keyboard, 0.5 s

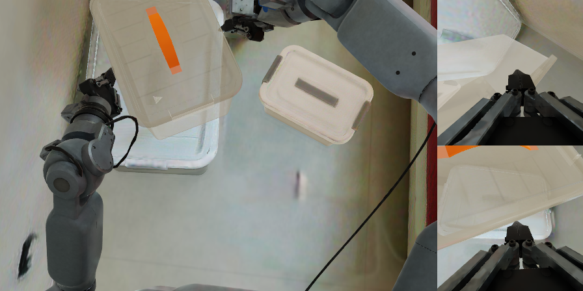R 6 958 494, -62 77 15, -1 -19 98, 0. L -221 959 405, 4 56 83, -54 -68 49, 0. Camera 1425, 0 97 25, 100 0 0

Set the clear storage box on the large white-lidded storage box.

R> a35 f23 w27 q4 L> a28 f24 w14 q3
